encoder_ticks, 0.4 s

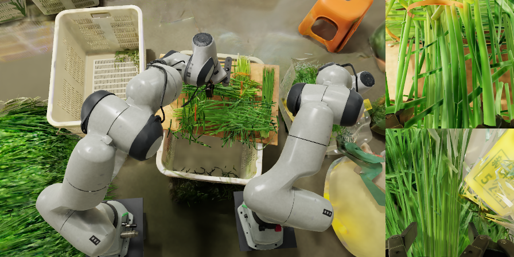R joints -21 68 -24 -85 52 146 -75, 511 -762 205, 13 0 -99, -1 -100 0, 76. L joints -40 43 2 -92 -14 137 73, 545 -157 402, -4 -16 -99, -98 21 1, 88. Camera -27 -32 1526, 32 -2 -95, -7 -100 0
1807,2821,1775,1083,2638,3712,1200,76,1592,2535,2072,1003,1894,3608,2882,88

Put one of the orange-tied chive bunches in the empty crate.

1807,2821,1774,1083,2638,3712,1200,75,1597,2560,2067,1028,1889,3619,2886,88
